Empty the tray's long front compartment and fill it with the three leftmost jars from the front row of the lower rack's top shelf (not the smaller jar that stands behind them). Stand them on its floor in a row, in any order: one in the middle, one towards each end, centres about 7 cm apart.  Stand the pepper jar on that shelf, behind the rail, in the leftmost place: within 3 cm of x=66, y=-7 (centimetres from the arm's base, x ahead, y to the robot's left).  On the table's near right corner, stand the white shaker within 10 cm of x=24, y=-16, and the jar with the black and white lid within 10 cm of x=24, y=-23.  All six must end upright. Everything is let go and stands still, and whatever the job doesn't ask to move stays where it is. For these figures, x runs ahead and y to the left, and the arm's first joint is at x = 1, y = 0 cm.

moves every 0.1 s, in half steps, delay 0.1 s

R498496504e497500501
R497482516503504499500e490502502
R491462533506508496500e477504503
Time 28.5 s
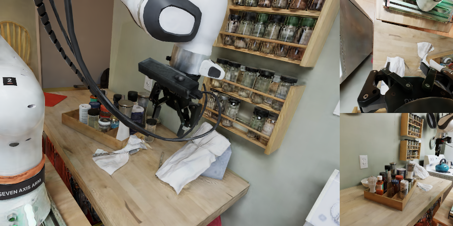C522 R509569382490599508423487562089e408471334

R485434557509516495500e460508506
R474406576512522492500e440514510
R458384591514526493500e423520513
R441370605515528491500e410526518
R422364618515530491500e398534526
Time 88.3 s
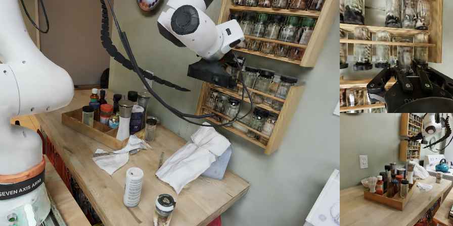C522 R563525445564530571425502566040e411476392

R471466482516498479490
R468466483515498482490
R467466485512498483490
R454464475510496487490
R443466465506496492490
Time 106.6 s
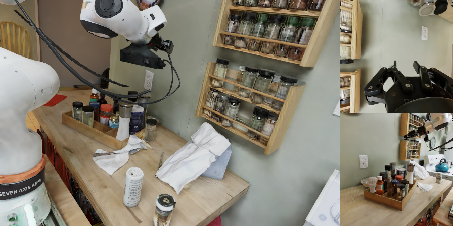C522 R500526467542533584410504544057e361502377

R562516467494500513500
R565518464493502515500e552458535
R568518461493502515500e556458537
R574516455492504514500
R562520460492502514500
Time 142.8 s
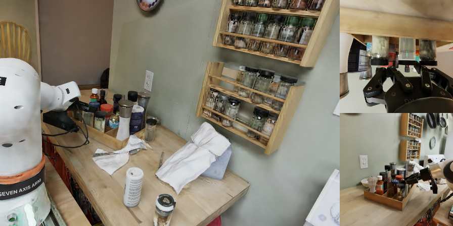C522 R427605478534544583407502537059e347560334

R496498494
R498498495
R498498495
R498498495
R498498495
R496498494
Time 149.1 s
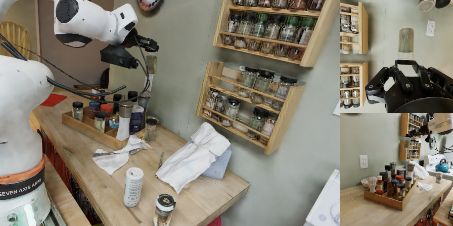C522 R489524464559523577420506560049e348525369

R585446468509504491490
R588444466509504491490
R594438457509504489490
R582444465509504489490
R584444461509504489490
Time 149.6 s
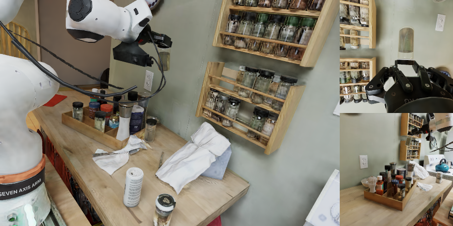C522 R500518458561519577421506561049e351522378

R585444458509502489490
R592438448510502487490
R580444455509504489490
R586444451509504489490
R587442450510504487490
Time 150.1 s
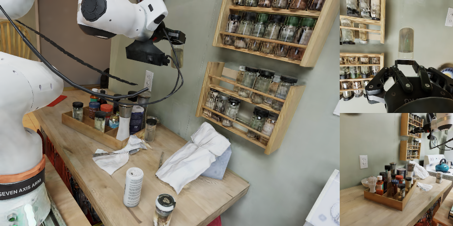C522 R510513451561515578421506561049e356517386

R594436444512502488490
R584442451512504488490
R591450451512504488490
R590458453510504487490
R589464455510504487490
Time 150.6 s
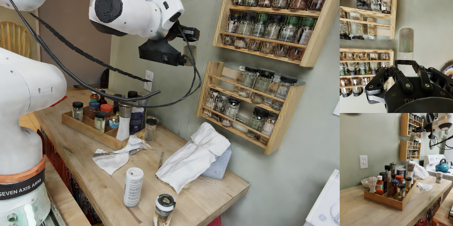C522 R521507444561510579421506561049e364509393

R586464456510504487490
R576464460509506489490
R569468465509506489490
R560472470508506488490
R555474472508504488490
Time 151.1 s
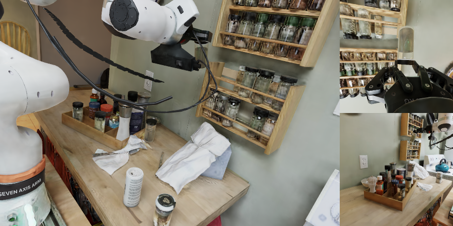C522 R530507440561507579421506561049e372502397

R552478473507506490490
R552478473507506490490
R552478473507506490490
R551480475505506489490
R548480476505506489490
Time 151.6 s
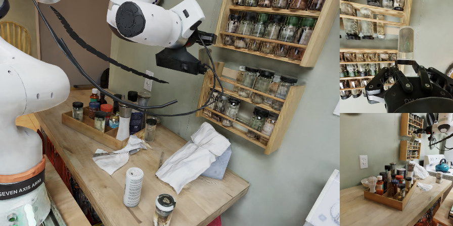C522 R533508439561505579420506560049e376499398

R543478478504508491490
R538476480504508491490
R535474481504508491490
R535474481504508491490
R534474478504508491490
R534474478504508491490
R535474476504508491490
R535474476504508491490
R535474476504508491490
R535474476504508491490
R535474476504508491490
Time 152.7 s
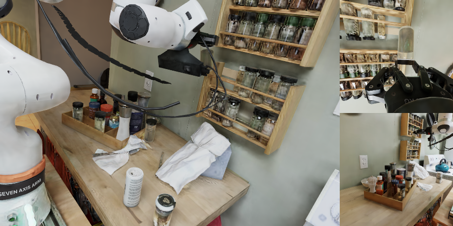C522 R535508438560505579420506560049e378497399

R531480481503506493490
R523486488502504495490
R511494494
R504496500
hold
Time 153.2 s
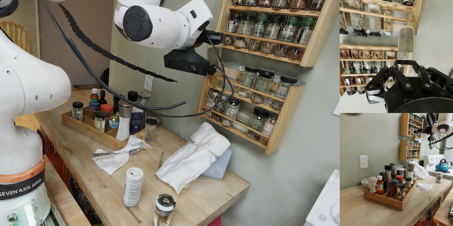C522 R539505436563501578422508563049e381495400

hold
hold
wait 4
R512504512
R527510523500502496490
R542514533
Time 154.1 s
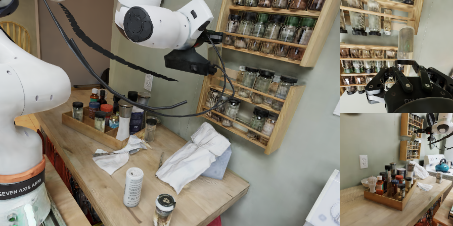C522 R539505437563500578422508563049e382495400

R554518536500504496490
R557518535
R558516533500504496490
R548520529
R541524525
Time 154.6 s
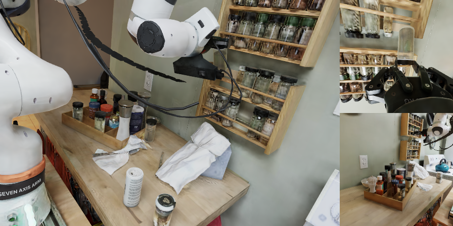C522 R546508443563498578423511563049e388493404

R534528522
R530530520498504504490
R528530520496504505490
R528528520495502506490
R528524521488502512490
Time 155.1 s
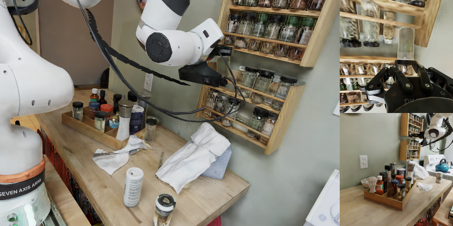C522 R552514448564499577423511563049e395491405

R530520520483502518490
R528516521478502525490
R528512521475502530490
R528510521474502532490
R526510521474502532490
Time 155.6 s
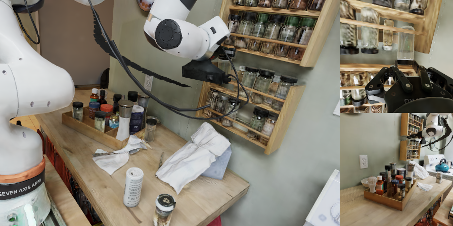C522 R556517452563514576422510562049e399489406

R520508514482504525490
R517508510486504520490
R515512507487504518490
R512516508486504520490
R511516509486504520490
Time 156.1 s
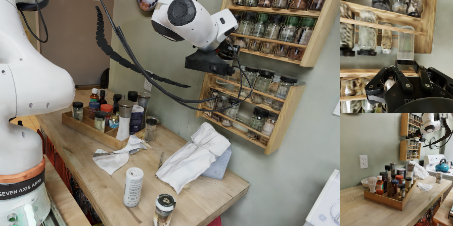C522 R558519455560530574421507561049e403487405

R509514509487506518490
R509514509485506518490
R506510505489506515490
R508506502493506510490
R508504497495506506490
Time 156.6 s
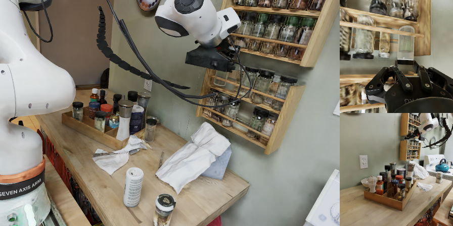C522 R559521457557540572420505560049e405487406

R507504494496504505490
R505504494496504505490
R505502494498504505490
R505502494498504505490
R505502494498504505490
R504502495496504505490
R504502495496504505490
R504500495498504504490
R504500495
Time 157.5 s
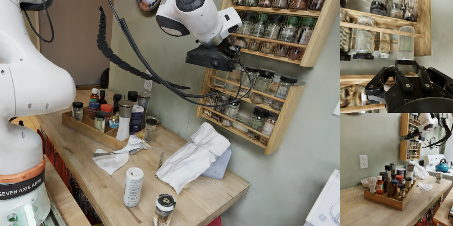C522 R559521457557541571420504560049e405487406

R504502495
R503502497
R503502497
R503500497
R503500497
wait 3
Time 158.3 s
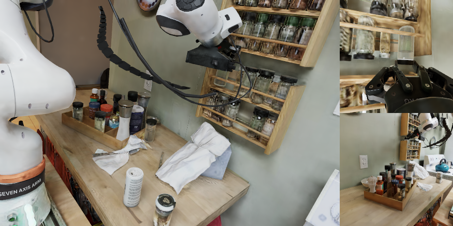C522 R559521457557541571421504561049e405487406

hold
hold
hold
hold
hold
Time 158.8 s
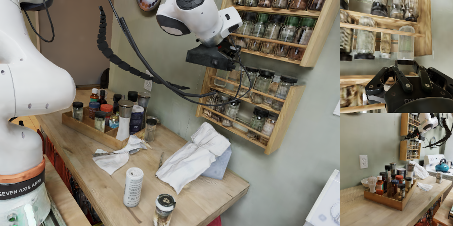C522 R559521457557542570421504562049e405487406

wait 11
R500500500500500500514
R500500500500500500513
R500500500500500500513
R500502500500500500507
R499504497
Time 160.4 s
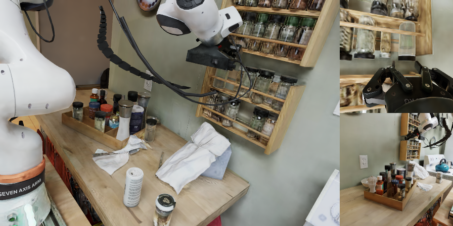C522 R560521457557542570421504562062e405487406

R499504497
R499504497
R499504497
R499504497
R499504497
R498504499
R486504483
R473504468
R459504450
R445504442
R448504436497504501500
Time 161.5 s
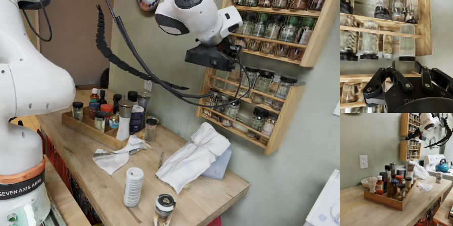C522 R558521453558542570422503563062e404486405

R455506435496508500500
R477506435494522504500
R500506434495534506500
R516504431494544508490
R525504430494548508490
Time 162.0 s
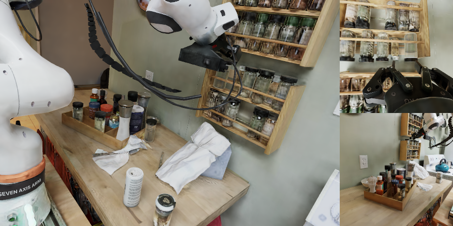C522 R556521442563544564428502570062e398487403

R534510434493548510494
R541512440494548508500
R548518463495536506500e525542556
R553522485497524503500
R547524499497514501500
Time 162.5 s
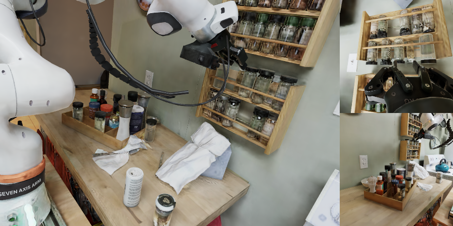C522 R563523431576550542452500588052e399493410

R540520505497508501500
R533514511
R529510513
R526510514
R527510517
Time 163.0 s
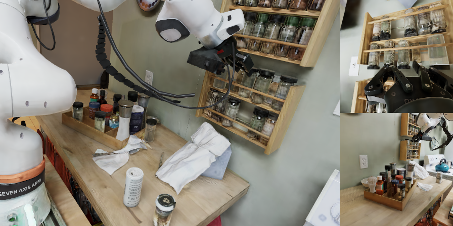C522 R570527431577552537456501590052e405495414

R526510514
R525508513
R523506513
R521506512
R520504514
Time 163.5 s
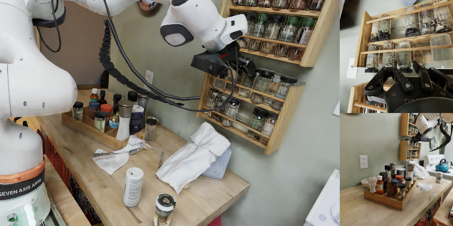C522 R574530433577552537457501590052e409496416

R520506514
R517502510
R512500508
R508496506
R506496505
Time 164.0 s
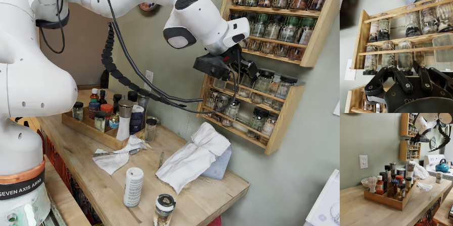C522 R576531434577553536457500590052e411496417

R505496504
R505496504
R505496504
R505496504
R505496504
R505498504
R505498504
R504500502
hold
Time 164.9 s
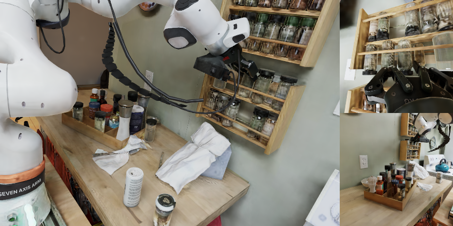C522 R576531435577552537457499590052e412496417

hold
hold
hold
hold
hold
hold
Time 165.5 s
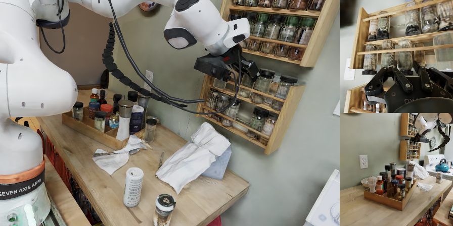C522 R576531435577551537456500590052e412496417

hold
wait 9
R501504503
R502508505
R503510508
R502512510499498502500
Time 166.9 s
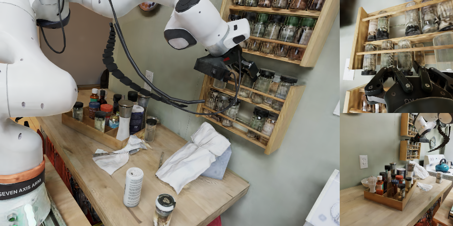C522 R577531435577551538456500590052e412496417

R502508505
R501504503
hold
hold
hold
R499500502500498500460
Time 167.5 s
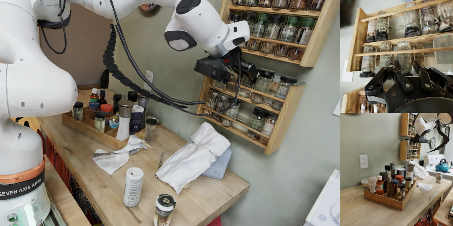C522 R577533436577551538456500590052e413496418

R499500502500498500460
R499500502500500500460
R499502502500500500460
R499502502502500501460
R499502502502500501460
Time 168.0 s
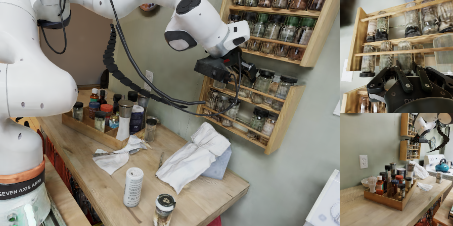C522 R577533436577551538456501590041e413496418

hold
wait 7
R495490502505498494490
R490478502510498487490
R484472497519500478490
R479466488525500470490
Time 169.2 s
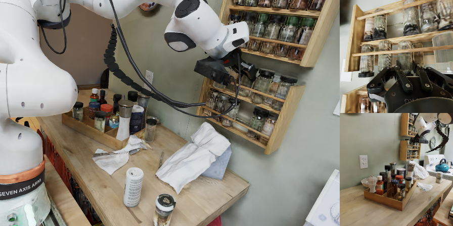C522 R577532437578547541455497589041e412496418

R472466480527502464490
R469466472529504461490
R466462473522504466490
R464458473516502470490
R462448474508502477490e446554522
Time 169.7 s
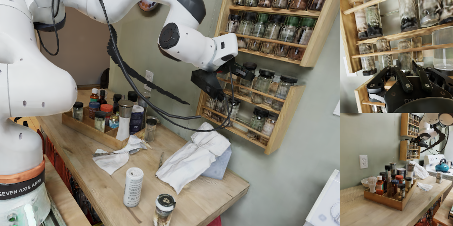C522 R575529435585522547454487588041e408499419

R462442474503500484490e448542512
R459440475501500489490
R459440475502500492490
R442448467
R429456459498498499490
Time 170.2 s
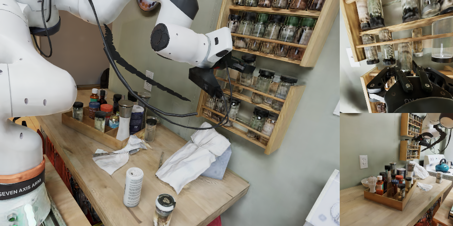C522 R571522431587514547454488588041e402502419

R408460465493498506490
R394462476490498513490
R407468488491500511490
R407482506494500508490e406538470
R408498519496500505490e407554477
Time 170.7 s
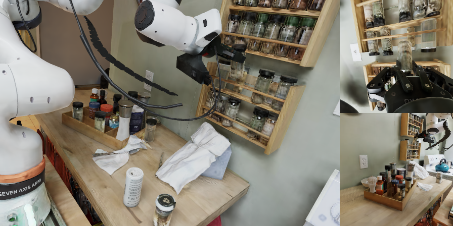C522 R559516428585520548452491587041e390501412

R405510525495500502490
R420506516
R419508518496500498490
R419514522
R415522527499500497490
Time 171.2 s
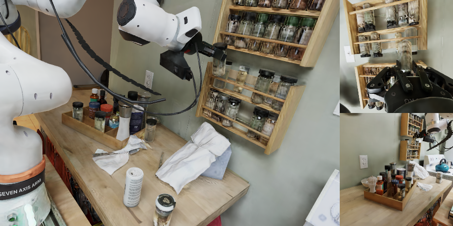C522 R547518435583522551449493586041e379506408

R429516520
R426514523502500496490
R423512524502500495490
R416514530502498495490e428582465
R429508520502500495490e438576472
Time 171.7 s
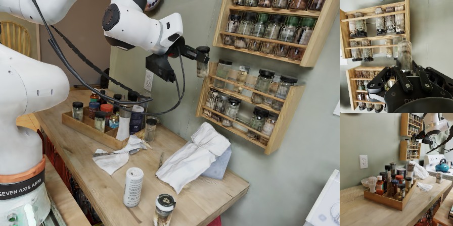C522 R533525444581523554446495584041e368513402

R427508519503500493490
R425508520503500493490
R418512526503500493490
R431506517502500495490
R426506517502498495490
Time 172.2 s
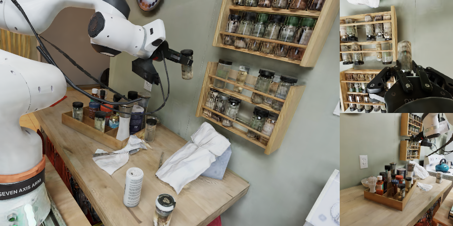C522 R521530452579522557442496582041e360521396

R424506516502498495490
R418512520504496495490
R431506512504498495490
R427506511504498495490
R425506510502496496490e466528430
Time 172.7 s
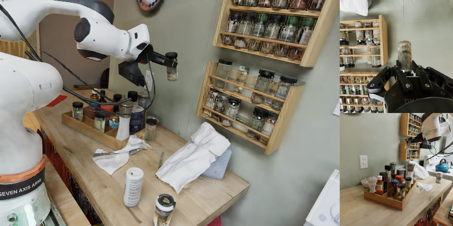C522 R509535458577523560439498579041e354525388

R416512514502496496490e467524423
R430506508
R426510508503496499490
R424512507503494499490
R419516509500494500490
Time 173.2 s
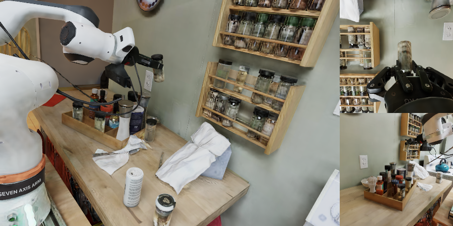C522 R495541464573524564434500576041e349527377

R433510502
R428514502502494501490
R427518502499494502490
R420524503498492504490
R435516499498494504490
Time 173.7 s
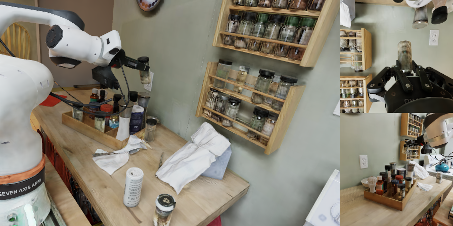C522 R483546468570525567430502572041e347527367

R430516499498494504490
R427520497498494505490
R419526498496492505490
R434518496498494505490
R431516497496492505490
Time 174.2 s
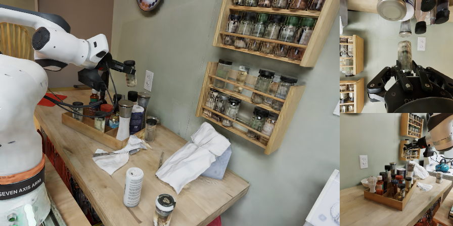C522 R467553471563530571425502566041e347524356

R428518498496492505490
R419524498493492506490
R434516496496494505490
R430516499496494505490
R427518502496492505490
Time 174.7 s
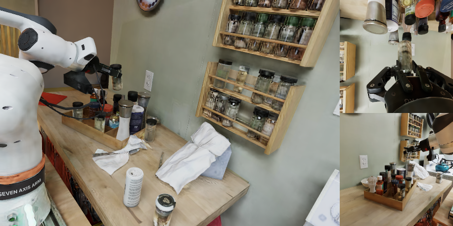C522 R455559472558535574421502561041e349519348

R420522503494492504490
R433512502495494502490
R433514502494492504490
R430518503494492504490
R423526504493490506490
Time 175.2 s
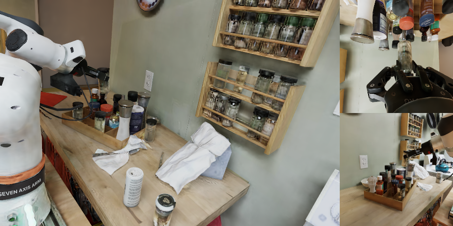C522 R440566474550541576416502554041e352514342

R437518502497494503490
R446530502497492503490e503504479
R453542501496490505490
R455556502494488504490
R469540501498492504490
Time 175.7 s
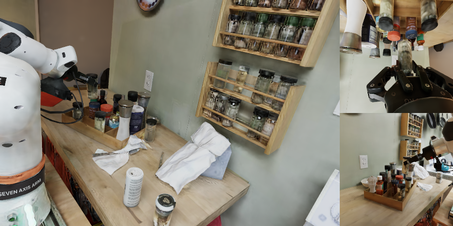C522 R428576475542547577412502547041e353512341

R484544501499494502490e477562483
R498544504501494503490
R509544504
R518536504505496498490
R520520505506498496490
